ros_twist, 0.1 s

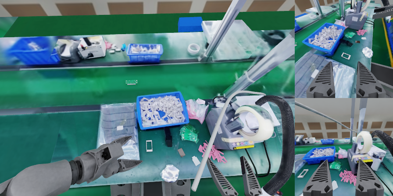R 306 -255 160, 94 1 -34, 0 -100 -2, 119. L 348 86 81, 27 -57 -78, -90 -44 1, 100. Camera 306 36 651, 46 -1 -89, -1 -100 1

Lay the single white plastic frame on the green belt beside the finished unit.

right_twist: {linear: {x: 0.000, y: 0.000, z: 0.000}, angular: {x: 0.00, y: 0.00, z: 0.00}}
right_gripper: {position: 0.119}
left_twist: {linear: {x: -0.007, y: -0.069, z: -0.042}, angular: {x: 0.24, y: 0.13, z: -0.51}}
left_gripper: {position: 0.099}
